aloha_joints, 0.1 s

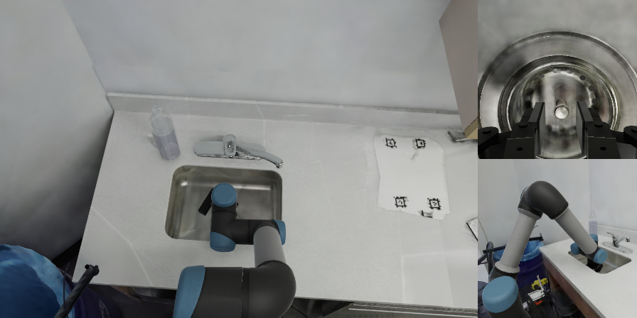R joints -182 -56 111 -144 -90 -63, 568 114 -146, -1 -1 -100, 87 -49 0, 24. Camera 131 75 1252, 45 0 -89, 0 -100 0
[-3.173, -0.980, 1.929, -2.517, -1.575, -1.091, 0.28]

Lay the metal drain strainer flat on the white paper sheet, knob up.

[-3.171, -0.967, 1.928, -2.532, -1.575, -1.090, 0.28]
